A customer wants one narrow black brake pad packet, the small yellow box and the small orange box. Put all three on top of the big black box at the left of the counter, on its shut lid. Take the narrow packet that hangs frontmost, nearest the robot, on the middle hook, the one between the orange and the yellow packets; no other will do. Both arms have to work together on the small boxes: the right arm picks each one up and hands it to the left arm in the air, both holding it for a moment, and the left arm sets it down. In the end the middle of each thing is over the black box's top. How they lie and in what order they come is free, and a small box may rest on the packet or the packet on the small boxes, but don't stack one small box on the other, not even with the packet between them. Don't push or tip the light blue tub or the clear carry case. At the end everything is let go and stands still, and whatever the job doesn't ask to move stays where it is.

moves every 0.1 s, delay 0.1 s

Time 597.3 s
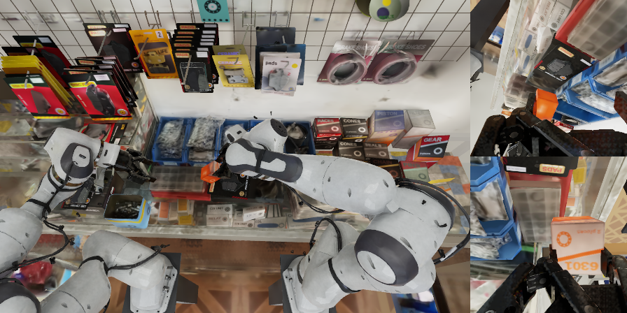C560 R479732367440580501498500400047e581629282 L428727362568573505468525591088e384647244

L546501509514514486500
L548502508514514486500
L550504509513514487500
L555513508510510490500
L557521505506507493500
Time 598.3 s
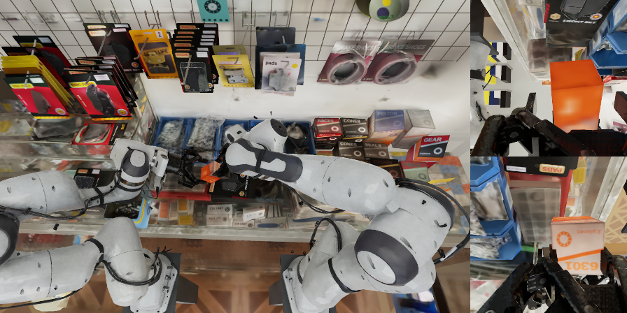C560 R479732367440580501498500400047e581629282 L475738366587550498502500600088e362650280

L503504501
L498501501
hold
L500502498
hold
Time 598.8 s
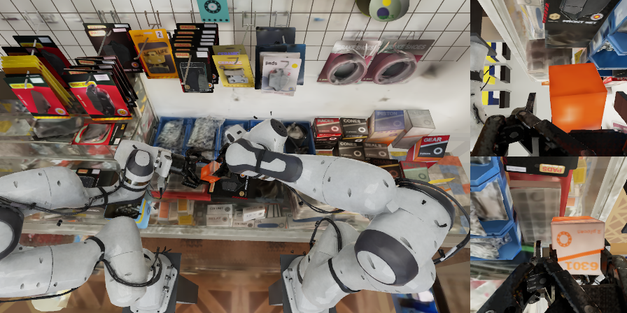C560 R479732367440580501498500400047e581629282 L477739367587550499502500600088e363650284

hold
hold
L500500500500500500460
L500500500500500500460
L501500500500500500460
L501500500500500500460
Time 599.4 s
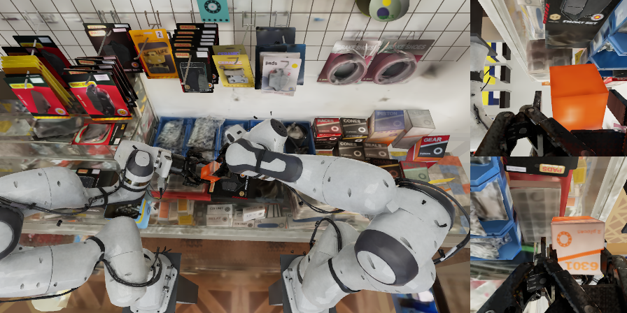C560 R479732367440580501498500400047e581629282 L477740367587550499502500600071e363650284

L501500500500500500460
L501500500500500500460
L501500500500500500460
L501500500500500500460e504496500
L501500500500500500460e504496500
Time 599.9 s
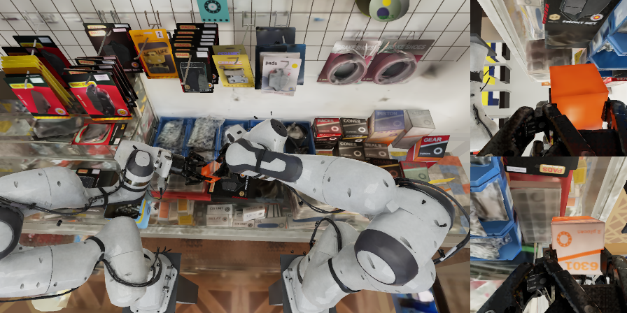C560 R479732367440580501498500400047e581629282 L477740367587550499501500600047e363650284

L501500500500500500460
hold
hold
hold
R500499499500499501527
R500498499500499501527
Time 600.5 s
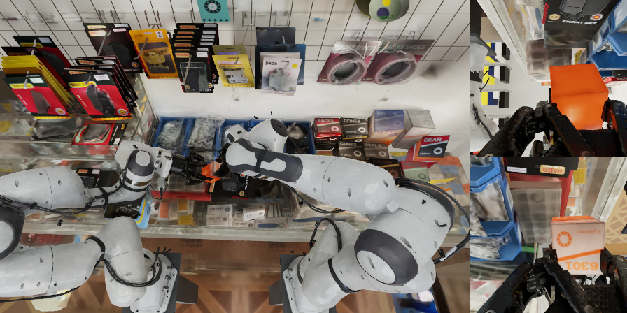C560 R479732367440580501498500400047e582629281 L477740367587550499501500600047e363649284

R509486499500500500528 L499499499
R520477500500501499520 L497498501
R539473502499501497511 L481495500496495503490
R549476503498501496500 L466493498492491506490
R556497510497503493500 L449491494490487509490
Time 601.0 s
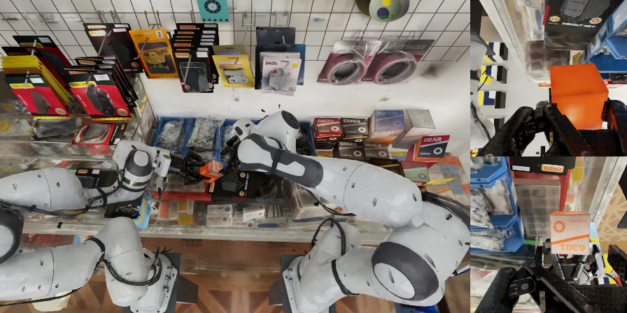C560 R488721368440580501497500400074e588631275 L473739367585552501496504600047e366648278

R557513514495505491500 L444489492488485510490
R558525517495505489500 L442488493487484511490
R556522517495505489500 L442488493486484511490
R556520517495505490500 L441489494487484511490
R557521517495505490500 L441488494487484511490
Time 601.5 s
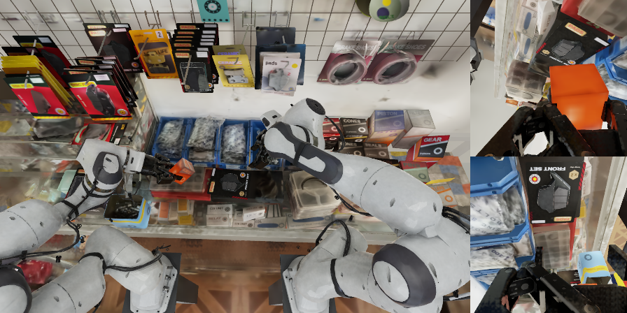C560 R517726376453588500488493401074e589631270 L444734364572569509466524591047e381645249

R557521517495505490500 L441490495488483511490
R556520516495504489500 L441492497489482512490
R557521516495504489500 L441495499491481512490
R557521516495505490500 L440496501492481512490
R557521516495505490500 L440499503494480511490
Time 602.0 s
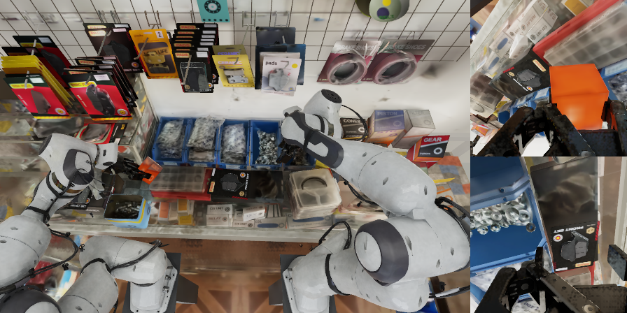C560 R545735385469595496477488403074e583630277 L413731363552584515432530567047e398644239

R557520515495505490500 L441500504494480512490
R556520516495505490500 L442503506496480512490
R557520516495505490500 L443504508498480513490
R557520515495504490500 L443506509499479513490
R556520515494504490500 L443506508499479513490
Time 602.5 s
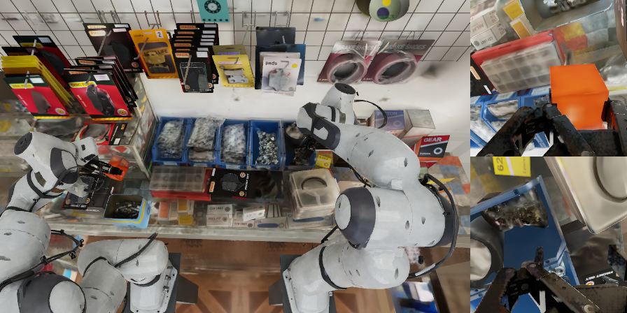C560 R574745394485598490466486407074e577630291 L383732366526594524408517534047e408639244

R555519514494505491500 L445514509499481512490
R553518514495505491500 L447522510498482511490
R544515510496503493500 L463540508499489507490
R537513508496502494500 L476550507500496504490
R520507503498502497500 L488547504
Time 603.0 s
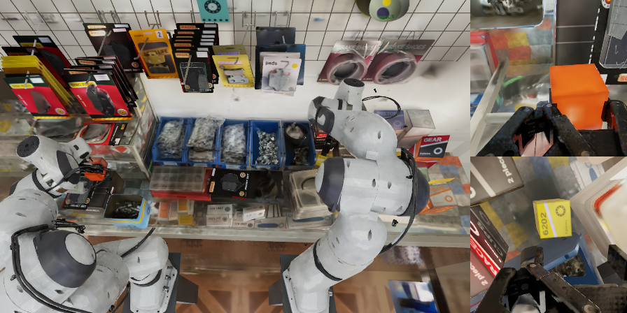C560 R599753402499599484456485411074e572633308 L359746370502597525400501507047e410632261

R508504499 L491537504
R501501495 L496523503
R503502496 L497519501
R504503496 L497508501
R504503497 L497501501
